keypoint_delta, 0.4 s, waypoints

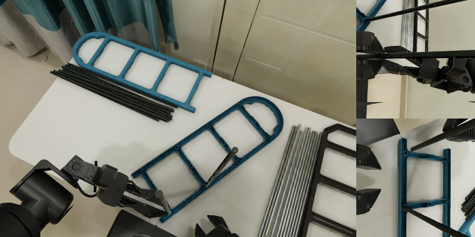R 81 819 2, -33 81 48, 82 0 57, 35. L -39 719 41, 86 41 -31, -34 0 -94, 9. Camera 888, 0 92 39, 100 0 0

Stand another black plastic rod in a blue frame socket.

R500500500504500502496500497 L501504500503501509497501492
